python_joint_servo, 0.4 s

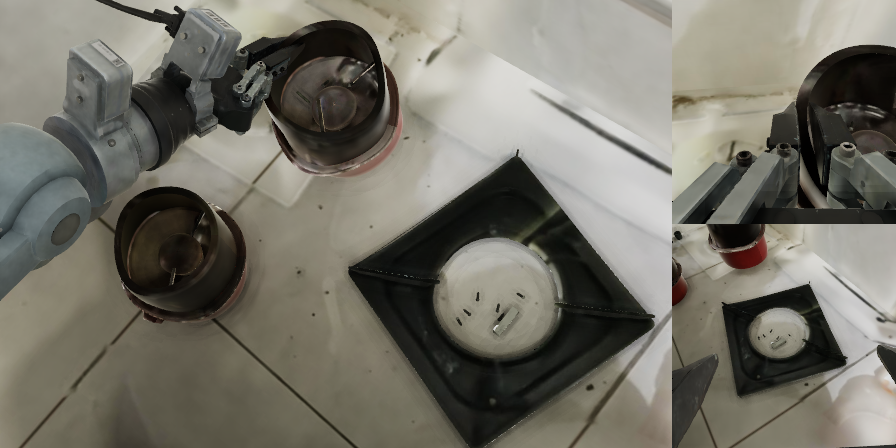R joints -126 54 45 123 20 -8 -21, 246 -244 255, 65 41 -64, 54 -84 0, 101. L joints 63 -69 -4 -84 -15 16 6, 530 81 152, 75 -40 -53, -47 -88 0, 9. Camera 182 -157 861, 25 21 -94, 22 -96 -16
right.servo_j([-2.198, 0.938, 0.783, 2.147, 0.342, -0.145, -0.358])
right.gripper.move(0.101)
left.servo_j([1.102, -1.204, -0.078, -1.463, -0.266, 0.287, 0.105])
left.gripper.move(0.009)

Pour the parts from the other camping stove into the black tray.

left.servo_j([1.082, -1.139, 0.010, -1.474, -0.096, 0.139, 0.111])
left.gripper.move(0.000)
